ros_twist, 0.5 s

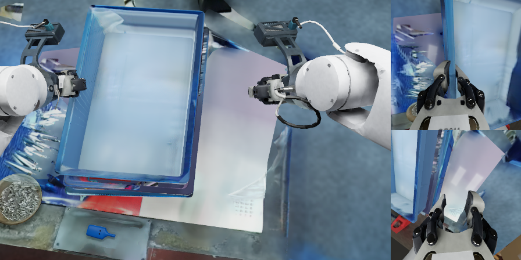R 549 -107 200, 42 33 -85, 24 -94 -25, 45. L 602 271 153, 52 -27 -81, -12 -96 24, 5. Camera 178 32 891, 39 -1 -92, -2 -100 0

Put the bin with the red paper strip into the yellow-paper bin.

right_twist: {linear: {x: 0.000, y: 0.000, z: 0.000}, angular: {x: 0.00, y: 0.00, z: 0.00}}
right_gripper: {position: 0.045}
left_twist: {linear: {x: 0.002, y: -0.002, z: -0.035}, angular: {x: 0.20, y: -0.02, z: 0.01}}
left_gripper: {position: 0.000}
